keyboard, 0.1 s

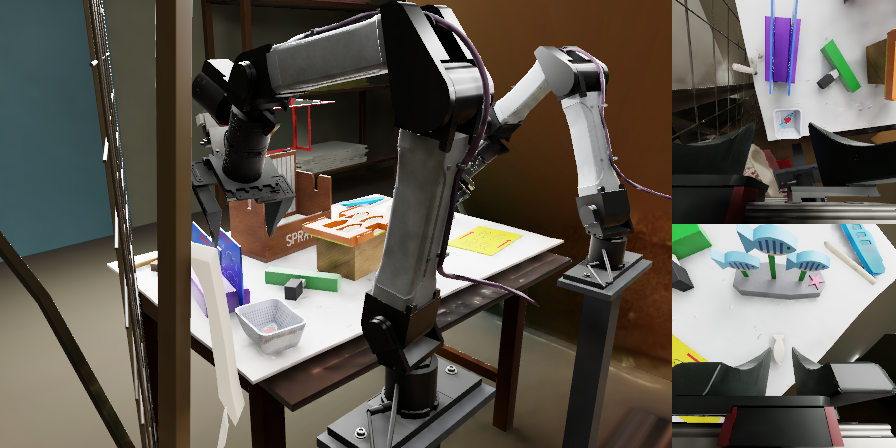R 275 386 1366, -73 68 4, 1 -4 100, 33. L -143 264 789, -27 87 42, 85 0 53, 85. Camera 427, 0 31 95, 100 1 0

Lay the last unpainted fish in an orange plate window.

R> f2 L> x1
